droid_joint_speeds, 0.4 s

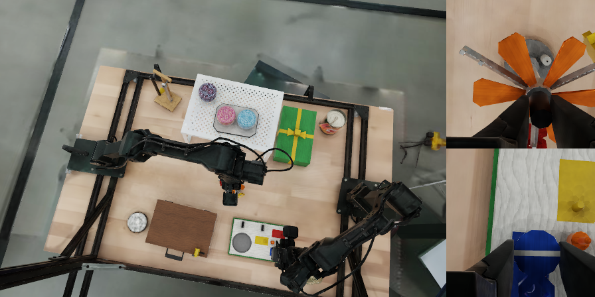R joints 51 99 54 -26 20 44, -230 -197 47, -1 45 -90, 100 5 1, 25. L joints -2 130 128 -80 -1 -7, -25 -11 158, -1 -14 -99, -100 -9 3, 11. Camera -198 -5 1147, 27 4 -96, 16 -99 0

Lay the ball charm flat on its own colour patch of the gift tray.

[0.02, -0.01, -0.04, 0.06, 0.01, 0.09, 0.82, 0.00, 0.00, 0.00, 0.00, 0.00, 0.00, 1.00]
